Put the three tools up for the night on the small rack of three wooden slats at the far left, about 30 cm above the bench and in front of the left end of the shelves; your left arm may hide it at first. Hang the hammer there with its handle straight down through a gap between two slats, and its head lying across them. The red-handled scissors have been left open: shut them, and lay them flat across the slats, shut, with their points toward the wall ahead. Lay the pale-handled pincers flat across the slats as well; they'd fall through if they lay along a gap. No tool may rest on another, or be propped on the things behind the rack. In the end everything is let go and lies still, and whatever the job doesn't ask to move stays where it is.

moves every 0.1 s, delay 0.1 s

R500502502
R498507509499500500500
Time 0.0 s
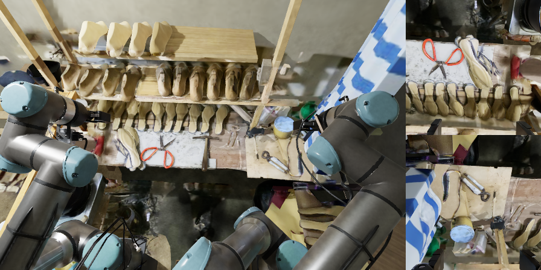C556 R588662364499588547400497504088 L407658373502587549400501503088

R495515520497500501500
R490525534495500501500
R482537549494500502500
R470549562493501501500
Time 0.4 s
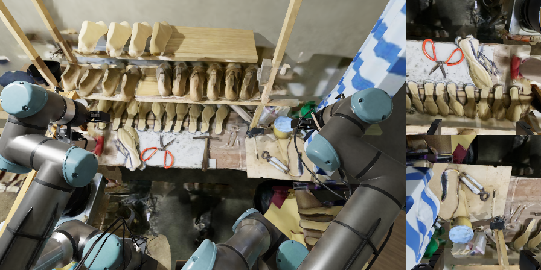C556 R586666370499590544400497504088 L407658373502587549400501503088

R453561573493501500500
R434573580493501499500
R442560563495501499500
R426567562496501499500
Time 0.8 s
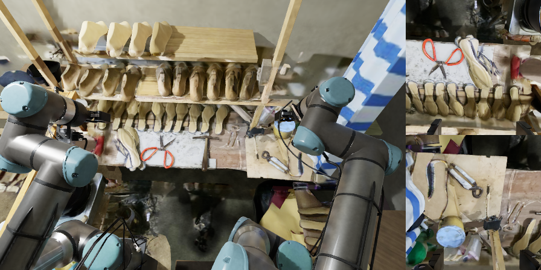C556 R576680387499592539400497505088 L407658373502587549400501503088

R408575558497502498500
R423561544
R405570541499502498500
R391577532501502498500
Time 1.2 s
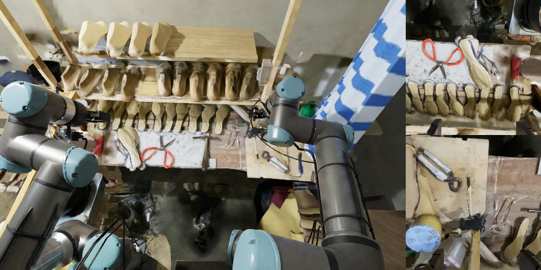C556 R557696400500593537400498506088 L407658373502587549400501503088

R410562523
R398568515502501498500
R392570505503501498500
R414556501503501499500
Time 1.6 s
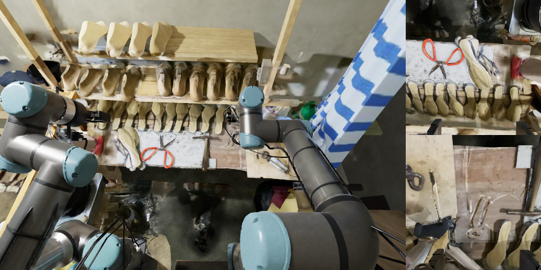C556 R533712406502593538400500507088 L407658373502587549400501503088

R411558494503501499500
R416555488504501499500
R422550485504501500500
R437541486503501500500
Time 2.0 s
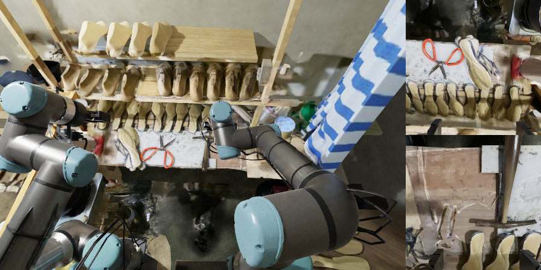C556 R512725405504591540400500508088 L407658373502587549400501503088

R457528489
R475517493
R487509496
R494505498
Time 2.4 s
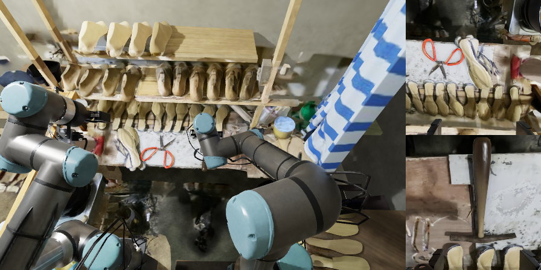C556 R502732402504591542400500509088 L407658373502587549400501503088

R498502499
hold
hold
R502499501
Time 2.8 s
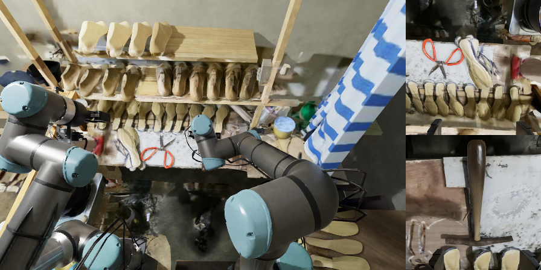C556 R500733402504591542400500509088 L407658373502587549400501503088

R502499501
R502498501
R502498501
R502498501
R502498501
R502498501
R502498501
R502498501
R501498501
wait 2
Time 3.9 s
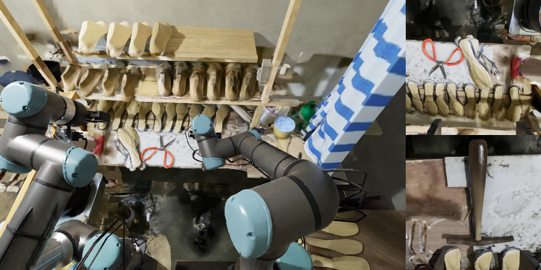C556 R501733402504591542400500509088 L407658373502587549400501503088

hold
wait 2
R500507500497500500484
R500513501493499500484
R500519501490499501484
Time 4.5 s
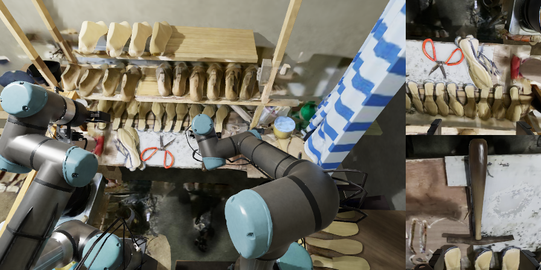C556 R501733402504591541400500509088 L407658373502587549400501503088

R501523501487499501490
R501522501488499501495
R501523501487499501483
R501523501487499501483
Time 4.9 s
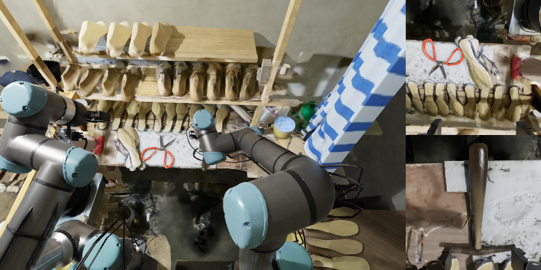C556 R501738403502595532400500508072 L407658373502587549400501503088

R501525502486499501483
R501525502486499501490
R501523501487499500500
R501522501489499500493
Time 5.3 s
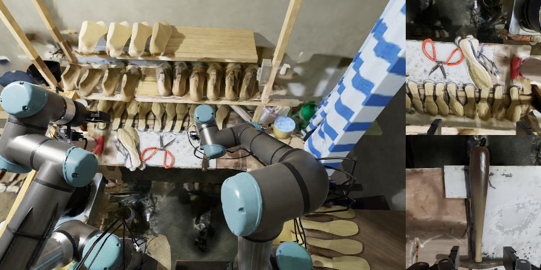C556 R501743403501598521400500507055 L407658373502587549400501503088

R501520500491500500493
R501519500493500500493
R501518500494500500490
R501517500495500500500
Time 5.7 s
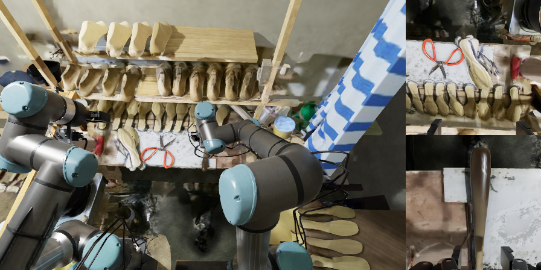C556 R501747403501599515400500506048 L407658373502587549400501503088

R501516500495500500500
R501514500496500500500
R501513500
R500512500
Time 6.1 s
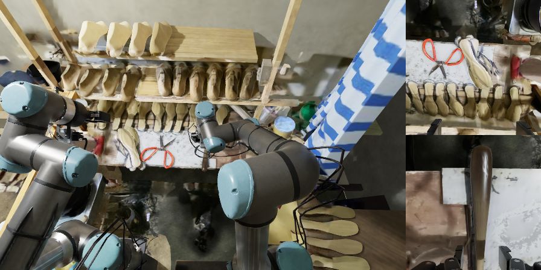C556 R501751403501599511400500506045 L407658373502587549400501503088

R500511500
R500510500
R500509500
R501509500
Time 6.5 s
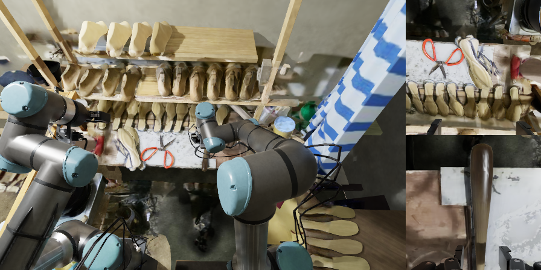C556 R501753404501599510400500506045 L407658373502587549400501503088

R501509499
R501508499
R501507499
R500506499
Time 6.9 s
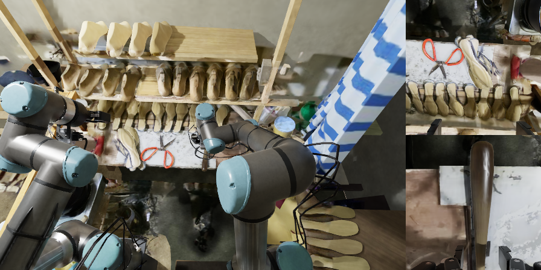C556 R501754404501599510400500506045 L407658373502587549400501503088

R500506499
R500506499
R500506499
R501507498
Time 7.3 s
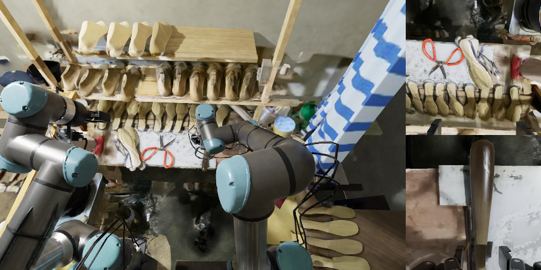C556 R501755404501599510400500506045 L407658373502587549400501503088

R501507498
R501507498
R500507499
R500506499
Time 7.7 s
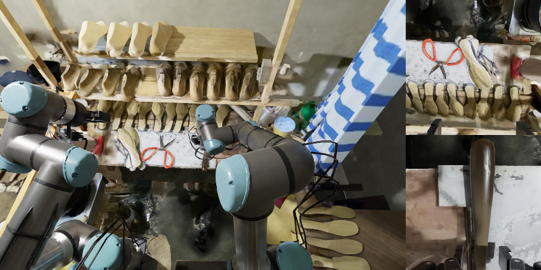C556 R501756404501599510400500506045 L407658373502587549400501503088

R500506499
R500505499
R501504499
R501504499500500500460
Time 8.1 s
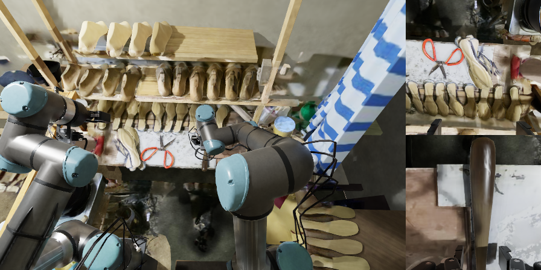C556 R501757404501599510400500506045 L407658373502587549400501503088

R501503499500500500460
R500503499500500500460
R500503499
R500502499500500500468
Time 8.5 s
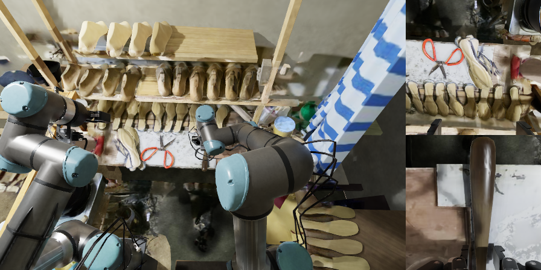C556 R501757404501599511400500506021 L407658373502587549400501503088

R501502499500500500480
R501502498499500500480
R501502498499500500480
R501502498
R501502498
R501502498
R501502498
R500502498
R500502498
R500502498
R501502498
R501502499
R501502499
R501502499
R500502498
R500487497
R500471495
R495454490
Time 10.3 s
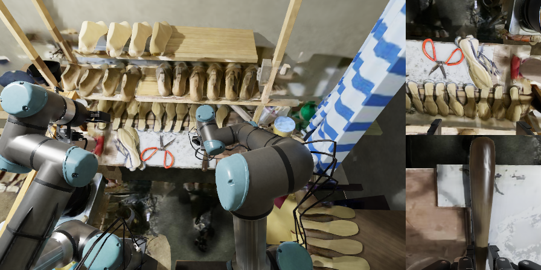C556 R501756403501600510400500506021 L407658373502587549400501503088

R490441486
R483434478
R478430472
R474428468
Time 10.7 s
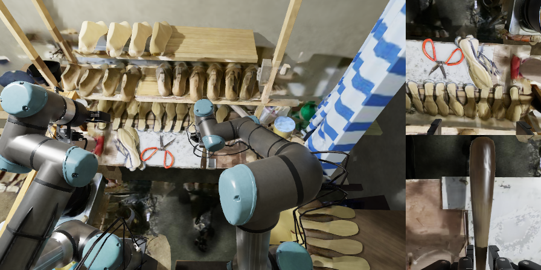C556 R499742399501600510400500506021 L407658373502587549400501503088

R473427465
R472427464
R471427463
R478444472
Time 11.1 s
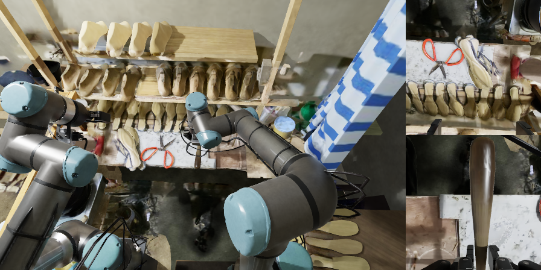C556 R492725391501600510400500506021 L407658373502587549400501503088

R485461481
R492478489
R496488494
R498495498
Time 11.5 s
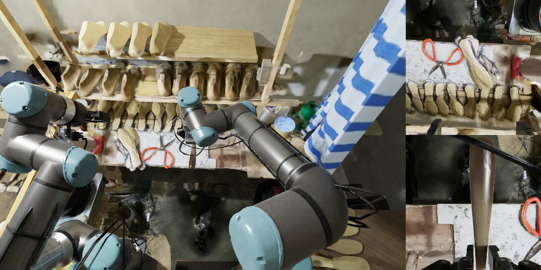C556 R488715386501600510400500506021 L407658373502587549400501503088

hold
R501502501
R501503502
R501503502
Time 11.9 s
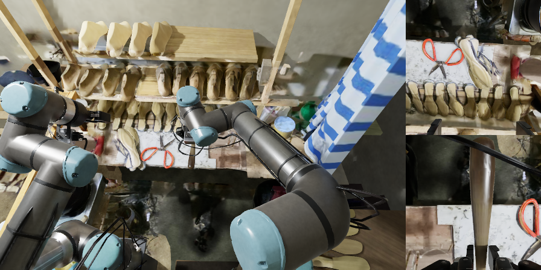C556 R488714386501599510400500506021 L407658373502587549400501503088

R501504502
R501504502
R501504502
R501504502
R502504502
R502504502
R502504501
R501503501
R501503501
R501502501
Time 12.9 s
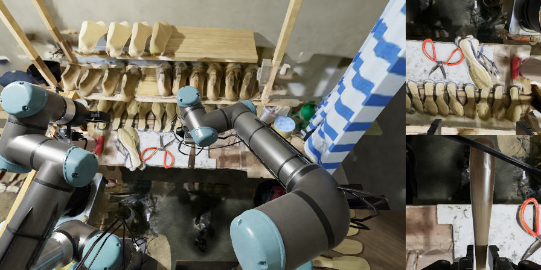C556 R488715386501599510400500506021 L407658373502587549400501503088

R501502501
R501502501
R501502501
R500502500
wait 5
R499500500500499501490
R496498499500496503490
R490496497500492506490
R484492495500486510490
R477487493501481515490
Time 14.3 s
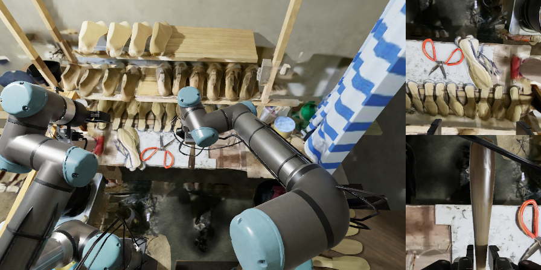C556 R487715386497599510400497502021 L407658373502587549400501503088

R470482491503475519490
R464476490505470523490
R459469488508466526490
R456462487511462529490
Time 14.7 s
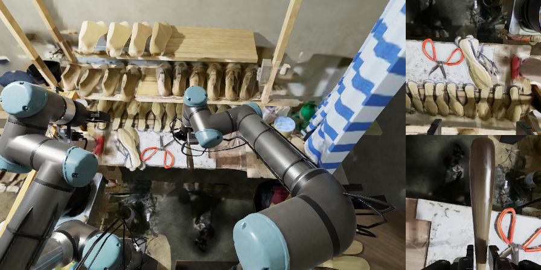C556 R479711384479597509404481481021 L407658373502587549400501503088

R455454485515459531490
R455446484520457532490
R456439482524457533490
R459433480529457533490
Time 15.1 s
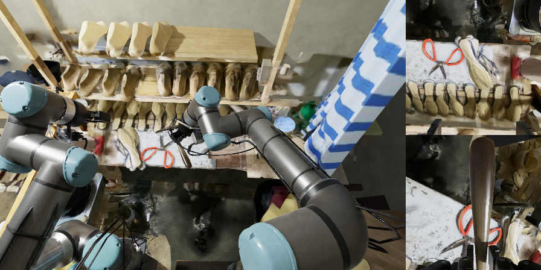C556 R470702381455589509420465451021 L407658373502587549400501503088

R462429478532459533490
R467426476534461532490
R473426475536464530490
R478427474536467528490
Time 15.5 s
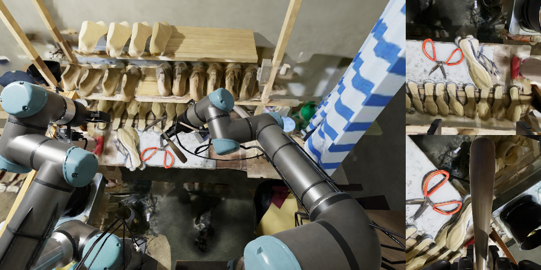C556 R459684375427568508458465416021 L407658373502587549400501503088

R483431474535471526490
R488437474533475524490
R492446476529479520490
R495456480524484517490
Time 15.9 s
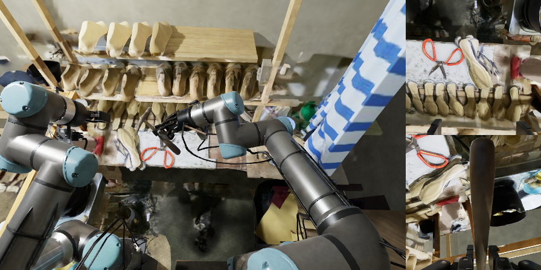C556 R455668369413549506485485402021 L407658373502587549400501503088

R497467485518489512490
R499478490512493508490
R499487494507496505490
R500492497504498502490
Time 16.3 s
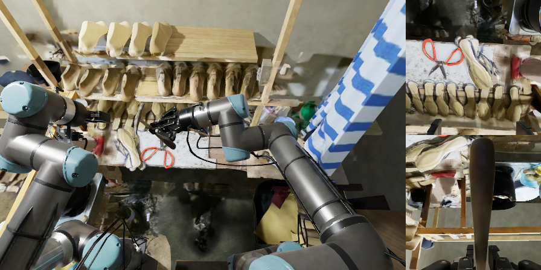C556 R454661366408540504495498400021 L407658373502587549400501503088

R500495498
R500497499
R500497499
R500498500
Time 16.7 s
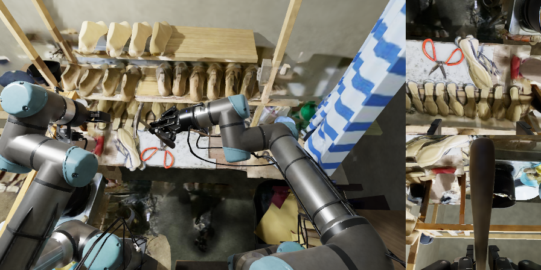C556 R454660365408539504496500400021 L407658373502587549400501503088

R500498500
R500498500
R500498500
R500498500
R500498500
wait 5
L508495498500500497500
L527483494499500488500
L553465486498501476500
L577445475496501465500
L590430465494502458500
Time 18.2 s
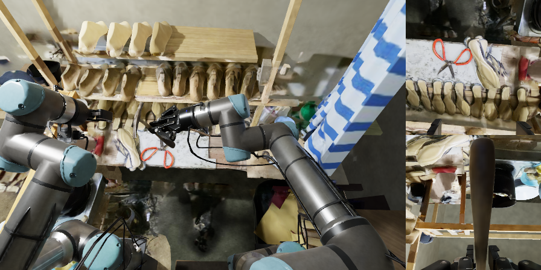C556 R454660365408539504496500400021 L415653371513587548401513504088

L590425458492503458500
L574434461493503465500
L550452470494503476500
L530470481496502486500
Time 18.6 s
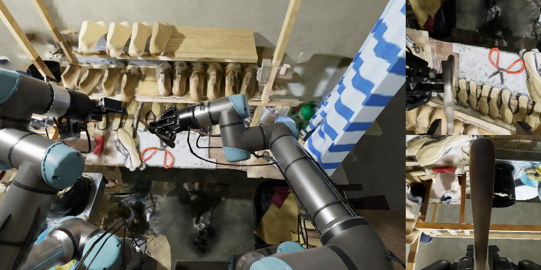C556 R454660365408539504496500400021 L435637362541581542410544504088

L515484489498501492500
L507492495499501496500
L503496497
L502497499
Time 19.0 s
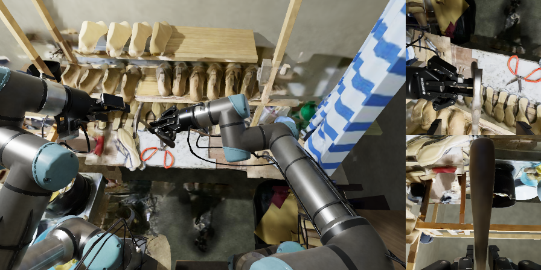C556 R454660365408539504496500400021 L438633359547579540413550504088

L501498499
hold
hold
hold
L503504503500500500481
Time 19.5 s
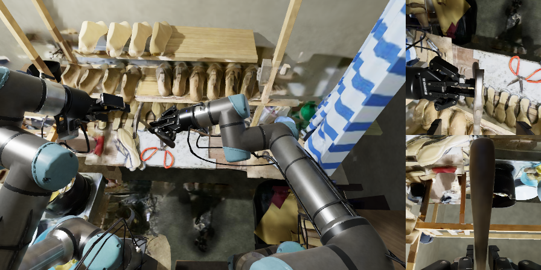C556 R454660365408539504496500400021 L439633359547578540414550504088

L505509505500499500481
L507514508500499500481
L508517509
L508518510500500500476
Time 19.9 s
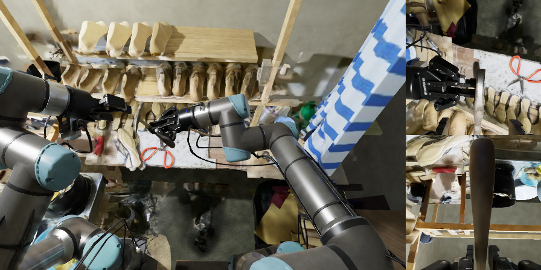C556 R454660365408539504496500400021 L440635361547578540414550504069

L508518510500500500481
L508517509500500500481
L508517509500500500481
L507515508500500501495
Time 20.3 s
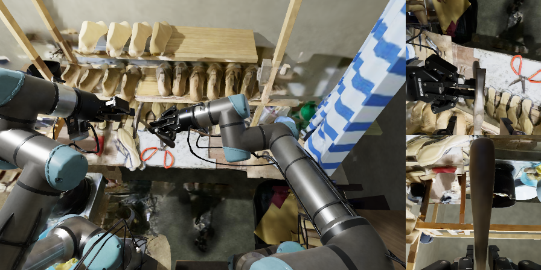C556 R454660365408539504496500400021 L442638362547578541414550504052

L505512506
L505511506
L505510505
L505510505
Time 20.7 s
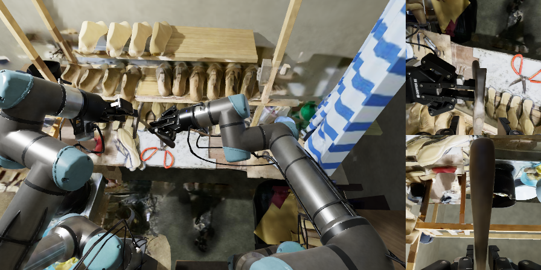C556 R454660365408539504496500400021 L443642364547578541413550504050

L505510505
L504509505
L504509505
L503508504
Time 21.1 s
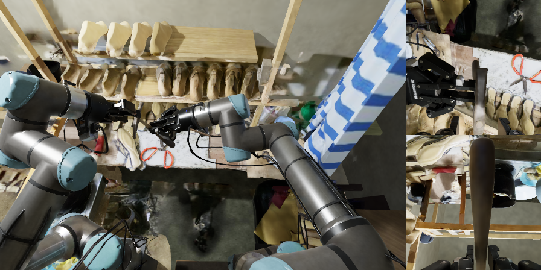C556 R454660365408539504496500400021 L444643365547578541413550504050

L503507504
L503507503
L503506503
L503506503
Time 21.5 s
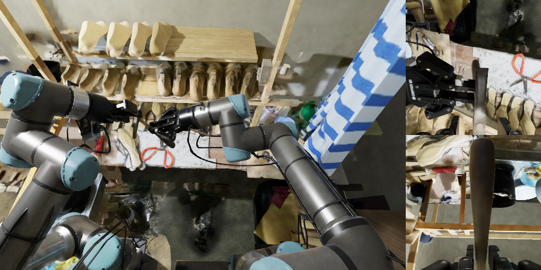C556 R454660365408539504496500400021 L445645366547578541413550504050

L502505503
L502505502
L502505502
L502505502
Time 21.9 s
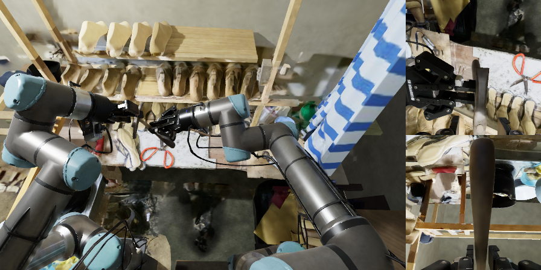C556 R454660365408539504496500400021 L446646366547578541413550504050

L502505502
L502505502
L502505503
L502505503
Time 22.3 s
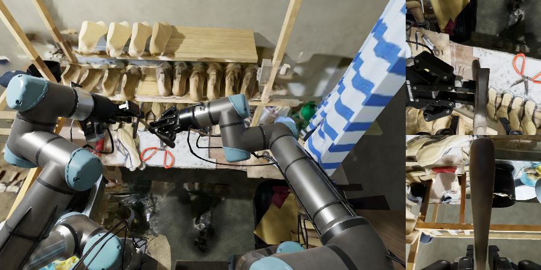C556 R454660365408539504496500400021 L446647367547578541413550504050

L502505503
L502505502
L501504502
L501503501
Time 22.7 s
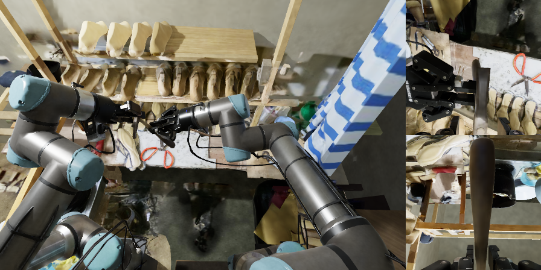C556 R454660365408539504496500400021 L447647367547578541413550504050

L500502501499499500460
L500502501499499500460
L500502501499500500460
hold
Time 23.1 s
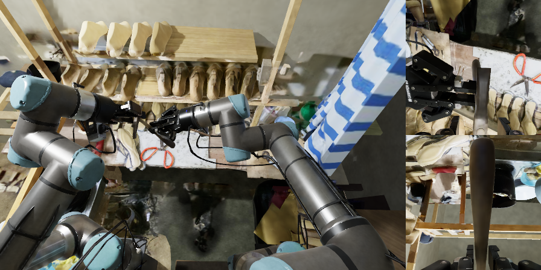C556 R454660365408539504496500400021 L447648367547578541413550503035

L500501500500500500465
L500501500500500500480
L500500500500500500483
L500500500500500500483
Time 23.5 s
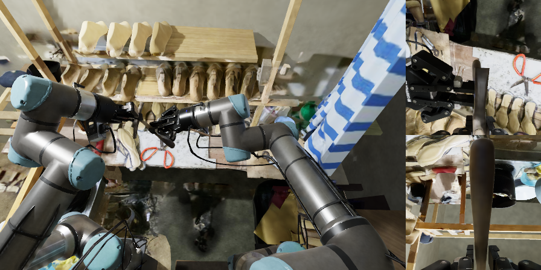C556 R454660365408539504496500400021 L447648367547579540413550503018

L500500500500500500483
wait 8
R500500499500500500539
R500500499500500500539
R500500500500500500539
R500500500500500500539
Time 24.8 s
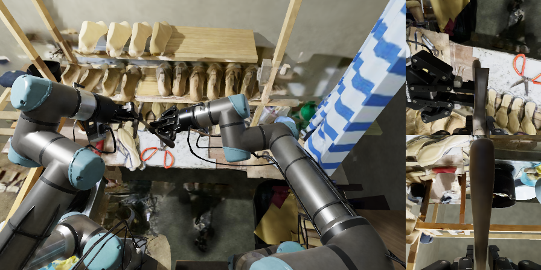C556 R454660365408539504496500400029 L447648367547579540413550503018

R500500500500500500530
R500500500500500500515
hold
hold
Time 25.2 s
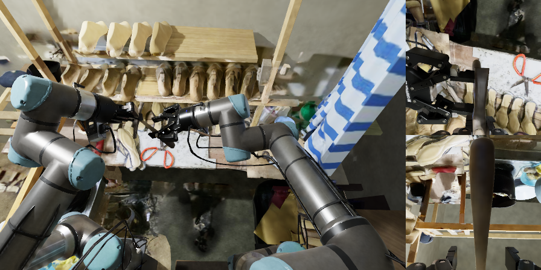C556 R454660365408539504496500400060 L447648367547579540413550503018

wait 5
R506497500
R511495500
R515492499
R517490499
R517489499
R516490499
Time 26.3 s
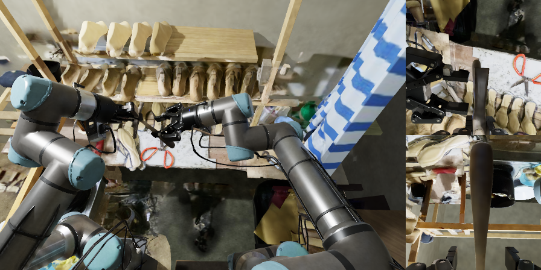C556 R457658365408539504496500400060 L447648367547579540413550503018

R514491499
R513492499
R512492499
R511493500
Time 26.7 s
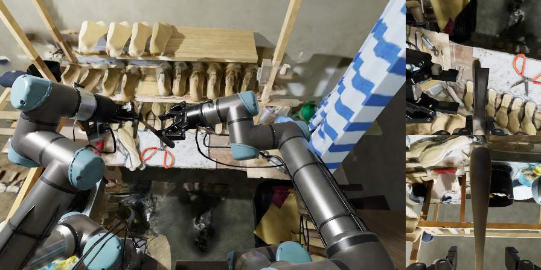C556 R461656365408539504496500400060 L447648367547579540413550503018

R510493500
R509494500
R508494500
R507495499
